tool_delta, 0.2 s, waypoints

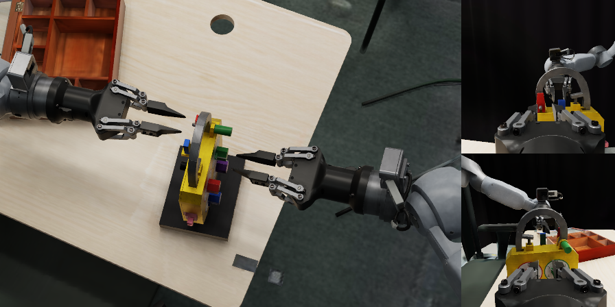R 16 833 333, -93 22 30, 31 3 95, 23. L -81 815 392, 98 1 -21, -21 -1 -98, 25. Camera 1015, 0 92 39, 100 0 0

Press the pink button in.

R496484501497501500477 L507509502499496500501
